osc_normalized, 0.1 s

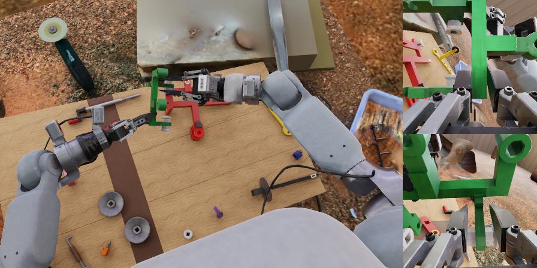R 531 -49 347, 47 87 -14, 84 -38 39, 26. L 469 2 334, 18 -98 -9, -48 -17 86, 15. Camera 101 9 1213, 30 -11 -95, -35 -94 0

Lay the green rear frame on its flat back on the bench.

[0.008, 0.014, -0.002, 0.000, 0.000, 0.000, 0.52, 0.000, 0.000, 0.000, 0.000, 0.000, 0.000, 1.00]
